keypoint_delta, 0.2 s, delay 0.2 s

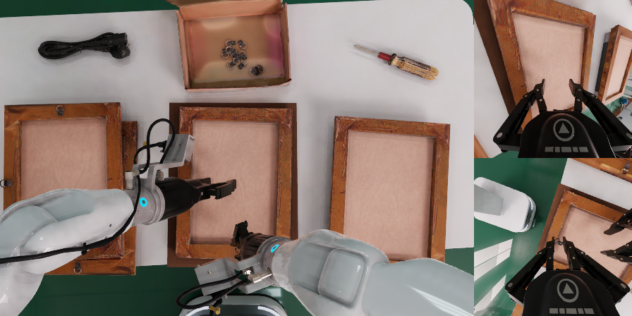R 11 771 -135, -24 97 -10, -34 1 94, 22. L -27 805 1, 47 87 14, 88 -47 -7, 60. Camera 856, 1 100 7, 100 -1 0

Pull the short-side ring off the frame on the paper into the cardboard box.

R585499566445489563478486524 L491470498517502497446516501
